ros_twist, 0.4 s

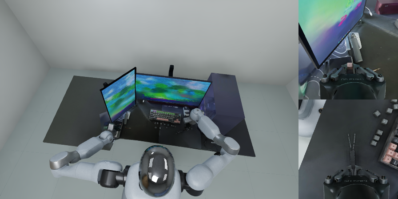R 499 -298 34, -4 11 -99, 95 32 0, 10. L 492 326 50, 70 -14 -70, -19 -98 1, 16. Camera -105 38 1426, 55 2 -83, 8 -100 3

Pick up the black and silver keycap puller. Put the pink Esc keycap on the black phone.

right_twist: {linear: {x: 0.000, y: 0.000, z: 0.000}, angular: {x: 0.00, y: 0.00, z: 0.00}}
right_gripper: {position: 0.000}
left_twist: {linear: {x: -0.007, y: 0.030, z: -0.021}, angular: {x: 0.00, y: 0.00, z: -0.04}}
left_gripper: {position: 0.001}
